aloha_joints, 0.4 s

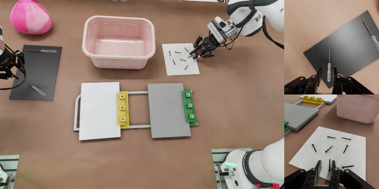R joints -6 45 2 -96 44 110 -144, 575 -399 23, -28 68 -67, 92 39 0, 25. L joints -32 -6 16 -154 1 149 -70, 399 419 117, 0 0 -100, 80 -60 0, 27. Camera 10 -9 859, 37 -11 -92, -4 -99 10
[-0.551, -0.106, 0.285, -2.685, 0.022, 2.604, -1.225, 0.32, -0.106, 0.794, 0.043, -1.679, 0.768, 1.920, -2.516, 0.30]

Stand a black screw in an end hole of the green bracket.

[-0.551, -0.106, 0.285, -2.685, 0.022, 2.604, -1.225, 0.32, -0.104, 0.823, 0.044, -1.644, 0.765, 1.912, -2.512, 0.30]
